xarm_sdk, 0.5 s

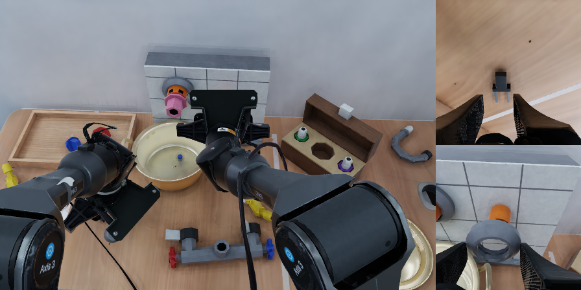R 394 -18 155, 88 4 -47, 5 -100 0, 56. L 238 211 57, 19 33 -92, -87 49 0, 33. Camera -133 -41 702, 64 4 -77, 6 -100 0
right.set_servo_cartesian([394.4, -17.9, 154.9, -180.0, -62.2, 2.8])
right.set_gripper_position(516)
left.set_servo_cartesian([238.3, 210.7, 57.0, 180.0, 22.4, -119.2])
left.set_gripper_position(303)

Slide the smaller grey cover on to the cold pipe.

right.set_servo_cartesian([403.7, -19.9, 153.8, -180.1, -61.3, 2.5])
right.set_gripper_position(139)
left.set_servo_cartesian([238.5, 210.9, 57.2, 180.0, 22.5, -119.3])
left.set_gripper_position(298)
